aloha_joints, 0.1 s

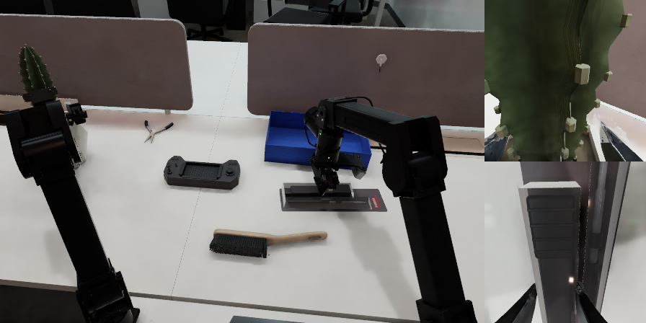R joints 24 132 113 -70 1 109, 409 -115 34, -2 0 -100, -99 -10 2, 39. L joints 36 115 66 50 0 0, 471 642 183, 80 60 -3, 60 -80 0, 86. Camera -276 26 698, 75 8 -65, 11 -99 0
[0.623, 1.999, 1.144, 0.876, -0.008, -0.003, 0.98, 0.419, 2.298, 1.979, -1.229, 0.013, 1.900, 0.44]

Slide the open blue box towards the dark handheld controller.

[0.620, 1.938, 1.052, 0.912, -0.018, -0.005, 1.00, 0.419, 2.293, 2.021, -1.276, 0.013, 1.900, 0.00]
